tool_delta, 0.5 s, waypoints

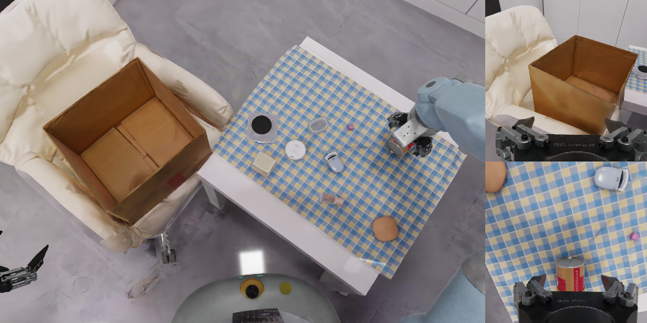R 422 981 347, 13 99 10, -60 0 80, 84. L -446 819 79, 24 59 77, 96 -2 -28, 104. Camera 1075, 0 96 28, 100 0 0

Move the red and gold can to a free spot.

R482498513499499492501
